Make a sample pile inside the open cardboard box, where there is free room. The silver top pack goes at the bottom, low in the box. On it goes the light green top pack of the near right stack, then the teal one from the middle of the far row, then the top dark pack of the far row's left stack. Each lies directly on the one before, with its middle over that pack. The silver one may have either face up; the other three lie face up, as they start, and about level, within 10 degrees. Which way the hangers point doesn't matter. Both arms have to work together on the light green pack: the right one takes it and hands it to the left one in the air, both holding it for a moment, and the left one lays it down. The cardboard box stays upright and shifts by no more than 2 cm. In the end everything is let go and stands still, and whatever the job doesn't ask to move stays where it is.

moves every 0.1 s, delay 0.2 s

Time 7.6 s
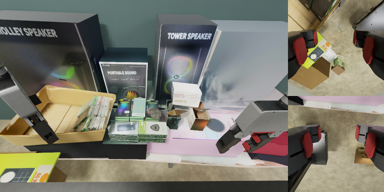C542 R608635319500600502600500505106e662511274 L395627330501600497573497431106e357562302 E500543

B516487501
B516488501
B516488501
B516488501
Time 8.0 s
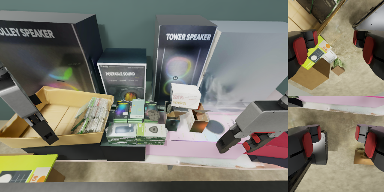C542 R605637319500600502600500505106e659513274 L392628332501600497572497431106e354563303 E500543

B516487501
B516487501
B517487501
B517487501
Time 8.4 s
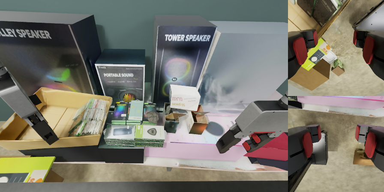C542 R601637317500600502600500505106e654512273 L388628329501600497572497431106e349563300 E500543

B516487501
B516487501
B516487501
B516487502
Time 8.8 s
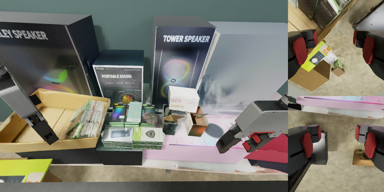C542 R606636311500600502600500505106e659511267 L393627323501600497572497431106e354562295 E500543

B516487502
B516487501
B516487501
B516487501
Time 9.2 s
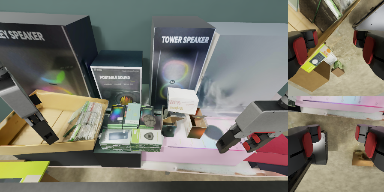C542 R605637313500600502600500504106e659513268 L393628328501600497572497430106e354564299 E500543

B516488501
B516488501
B516488501
B516487501
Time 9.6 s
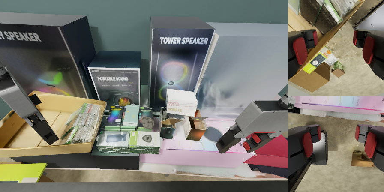C543 R606637314500600502600500504106e659513269 L393628328501600497572497430106e354564300 E500543

B516487501
B516487501
B516487501
B516487501
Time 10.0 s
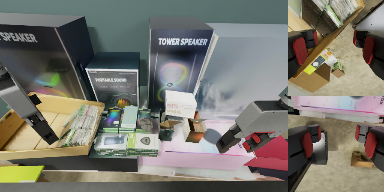C543 R607637314500600502600500505106e661512269 L394628326501600497572497431106e356563297 E500543

B516487502
B516487501
B516487501
B516487501
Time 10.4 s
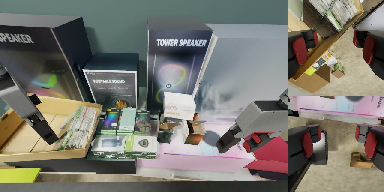C542 R605637316500600502600500504106e658513271 L392628330501600497572497430106e354564302 E500543

B516487501
B516487501
B512490501
B508494501
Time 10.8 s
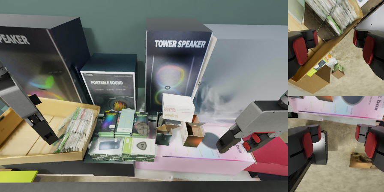C542 R604639318500600502600500505106e657515273 L391630331501600497572497431106e352566303 E500543

B505496501
hold
hold
hold
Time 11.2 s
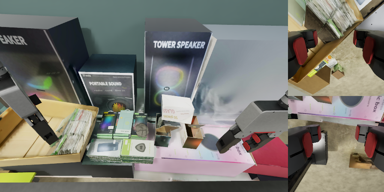C543 R609637314500600502600500506106e663512270 L396628325501600497573497431106e358563296 E500543

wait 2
Re499500501
R498501503500503500500e496499505
R496502506499507499500e492497510
R494502510499510498500e487496515
R491503512499512498500e484495519
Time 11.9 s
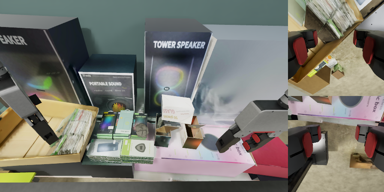C543 R609637315500600502600500503106e662512271 L396628325501600497573497431106e358563296 E500543

R488504515499514498500e480495521
R485505516499516498500e476496524
R482506518499518498500e472496526
R478508519500520497500e467497528
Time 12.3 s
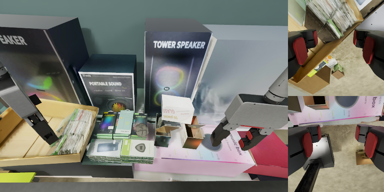C543 R605638321504600500599496483106e654510279 L396628325501600497573497431106e358563296 E500543

R473509520500521497500e463499529
R468510520500522498500e460501529
R464512519501523498500e458503527
R459513517501523498500e455505526
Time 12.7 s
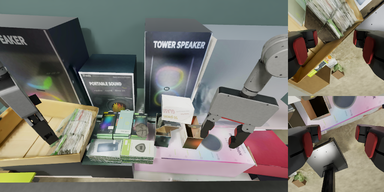C543 R596642329507600499589493454106e640510290 L396628325501600497573497431106e358563296 E500543

R455514515502523499500e453507523
R451515513502523499500e452508520
R447515511502523500500e450510517
R445516507502523500500e450511514
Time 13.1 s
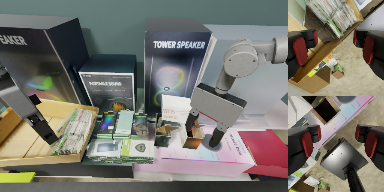C543 R578647336509600498567493426106e622512300 L396628325501600497573497431106e358563296 E500543

R444515503502522501500e452512510
R443515499502521502500e454512507
R444514496501520502500e456513504
R446513494501518502500e458513501
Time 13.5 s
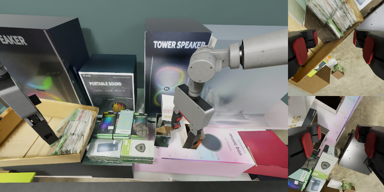C543 R556653338507600499538496408106e602516305 L396628325501600497573497432106e358563296 E500543

R448512491501517502500e462512499
R452511489501516502500e466511497
R457509489500513503500e471509496
R463507489500511503500e476508495
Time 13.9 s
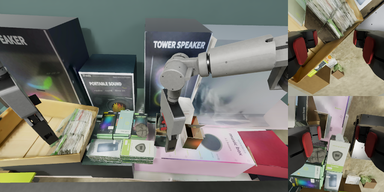C543 R535658336504600499512498401106e585521305 L396628325501600497573497432106e358563296 E500543

R470505491500509502500e480507496
R479503493500506501500e485505497
R488502496500503501500e491503498
R495501498e496501499
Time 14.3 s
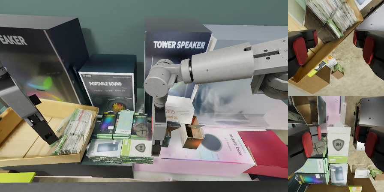C543 R520661332501600499497499400106e576524303 L396628325501600497573497432106e358563296 E500543

hold
hold
hold
hold
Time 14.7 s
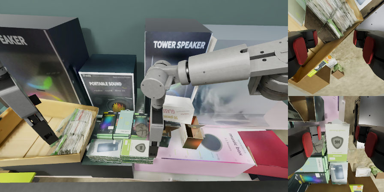C543 R518661330500600498495498400106e575526303 L396628325501600497573497432106e358563296 E500543

R499515501e498512505
R498542503e498534513
R498548501e498540514
R498526499e498523507
R499506500
hold
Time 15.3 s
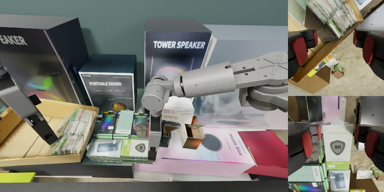C543 R518675331500600498495498400106e575535306 L396628325501600497573497432106e358563296 E500543

hold
hold
hold
R501503500
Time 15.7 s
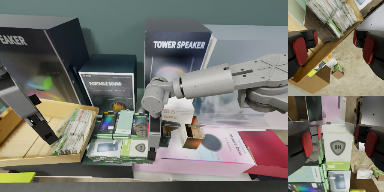C543 R517676331500600498495498400106e574536307 L396628325501600497573497432106e358563296 E500543

R502506500500499499500
R501506500
R500505500
R500504500
R500504500
R500502500500500500495
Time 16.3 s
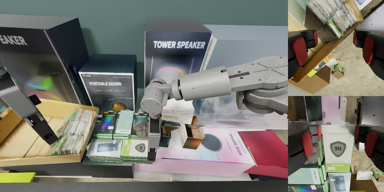C543 R518678331501600498495498400106e574538307 L396628325501600497573497432106e358563296 E500543

R500501500500500500495
R500501500500500500495
R500501500500500500495
R500502500500500500495
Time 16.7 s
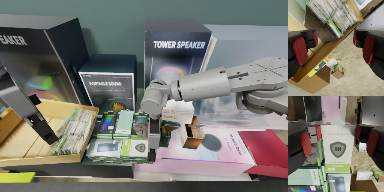C543 R518679331501600498496498400099e573538307 L396628325501600497573497432106e358563296 E500543

R500502500500500500495
R501502500500500500495
R500501500500500500495
R500501500500500500495
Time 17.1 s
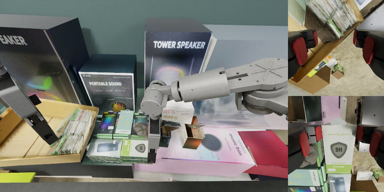C543 R518679331501600498496498400085e573539307 L396628325501600497573497432106e358563296 E500543

R500501500500500500495
R500501500500500500495
R500500500500500500508
hold
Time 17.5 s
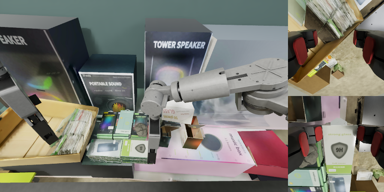C543 R518679331501600498496498400083e573539307 L396628325501600497573497432106e358563296 E500543

hold
R500496499
R500490498
R500487497
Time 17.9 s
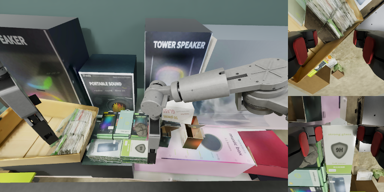C543 R518679331501600498496498400082e573538307 L396628325501600497573497432106e358563296 E500543

R500486496
R500486496
R500486497
R500491498
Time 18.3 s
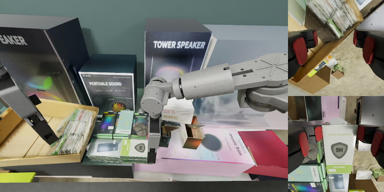C543 R517674330500600499496499400082e574535306 L396628325501600497573497432106e358563296 E500543

R500490498
R500487496
R500486496
R500486496
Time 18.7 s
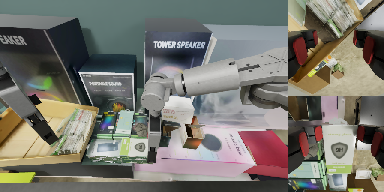C543 R517670329500600499496499400082e575532305 L396628325501600497573497432106e358563296 E500543

R500486496
R500486497
R500488497
R500494499e498492495
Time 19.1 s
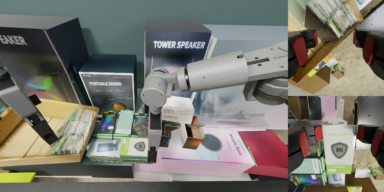C543 R517664327500600499496499400082e575528304 L396628325501600497573497432106e358563296 E500543

Re497495497
hold
hold
hold
